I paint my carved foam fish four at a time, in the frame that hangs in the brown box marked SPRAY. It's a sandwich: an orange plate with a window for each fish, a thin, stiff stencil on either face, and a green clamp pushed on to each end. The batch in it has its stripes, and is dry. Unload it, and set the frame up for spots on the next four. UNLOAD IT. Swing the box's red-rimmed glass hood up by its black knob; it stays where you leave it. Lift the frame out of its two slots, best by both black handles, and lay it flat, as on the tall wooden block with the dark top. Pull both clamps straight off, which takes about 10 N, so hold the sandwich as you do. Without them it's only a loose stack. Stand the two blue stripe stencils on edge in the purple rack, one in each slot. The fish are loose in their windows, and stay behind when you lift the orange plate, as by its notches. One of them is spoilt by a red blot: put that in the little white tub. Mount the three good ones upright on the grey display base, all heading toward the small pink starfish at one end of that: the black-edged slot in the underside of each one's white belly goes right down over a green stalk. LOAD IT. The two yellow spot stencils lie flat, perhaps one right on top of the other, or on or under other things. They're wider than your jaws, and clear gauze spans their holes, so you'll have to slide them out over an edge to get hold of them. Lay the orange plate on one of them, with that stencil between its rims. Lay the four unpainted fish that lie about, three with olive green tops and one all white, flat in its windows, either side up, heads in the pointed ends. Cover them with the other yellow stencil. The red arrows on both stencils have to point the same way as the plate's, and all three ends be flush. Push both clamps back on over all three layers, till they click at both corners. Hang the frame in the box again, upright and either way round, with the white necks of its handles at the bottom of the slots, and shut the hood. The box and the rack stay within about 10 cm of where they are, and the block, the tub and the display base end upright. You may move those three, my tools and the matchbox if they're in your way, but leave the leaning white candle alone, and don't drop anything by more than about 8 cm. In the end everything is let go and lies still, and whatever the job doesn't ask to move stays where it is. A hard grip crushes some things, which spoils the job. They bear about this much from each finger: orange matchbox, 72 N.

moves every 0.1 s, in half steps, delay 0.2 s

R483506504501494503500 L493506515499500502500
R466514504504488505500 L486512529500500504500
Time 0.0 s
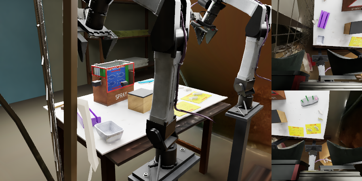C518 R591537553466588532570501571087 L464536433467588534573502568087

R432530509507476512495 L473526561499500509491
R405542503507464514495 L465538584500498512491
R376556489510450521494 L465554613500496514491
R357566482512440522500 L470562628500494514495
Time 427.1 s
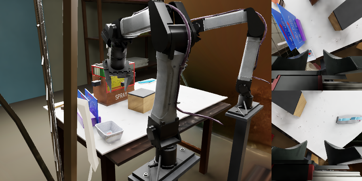C518 R553574532451587507513500599068 L482574464489587549597500523056

R492500509
R496504507
R498502506
hold
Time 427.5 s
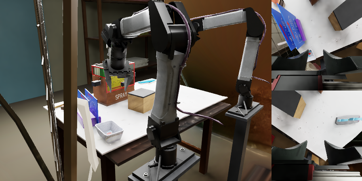C518 R552573533451587508515500599068 L482574464489587549597500523056

hold
hold
hold
hold
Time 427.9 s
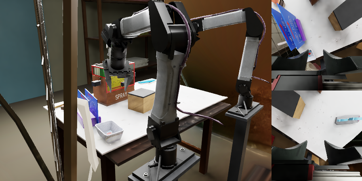C518 R552573533451587508515500599068 L482574464489587549597500523056

hold
hold
hold
hold
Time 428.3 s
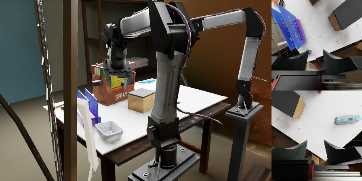C518 R552573533451587508516500599068 L482574464489587549597500523056

hold
hold
hold
hold
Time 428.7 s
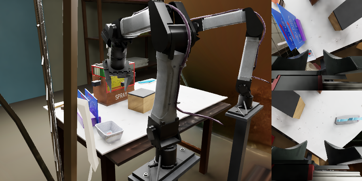C518 R552573533451587508516500599068 L482574464489587549597500523056

hold
hold
hold
hold
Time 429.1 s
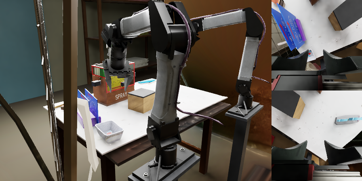C518 R552573533451587508516500599068 L482574464489587549597500523056

done
